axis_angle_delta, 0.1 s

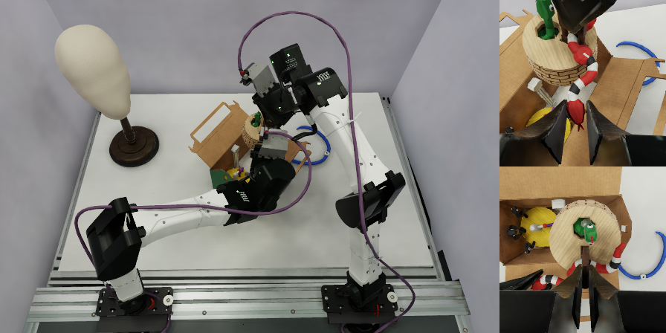R 399 -59 292, 43 45 -78, 78 -62 7, 7. L 326 -51 237, 97 -10 -22, -12 -99 -8, 21. Camera -154 3 952, 53 -1 -85, -1 -100 1

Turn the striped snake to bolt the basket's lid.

right position: 0.0 0.0 -0.5; rotation: -0.36 0.93 0.07 0.6; gripper: 0.0
left position: 0.2 1.4 2.6; rotation: 0.07 -0.12 -0.99 8.5; gripper: 1.7
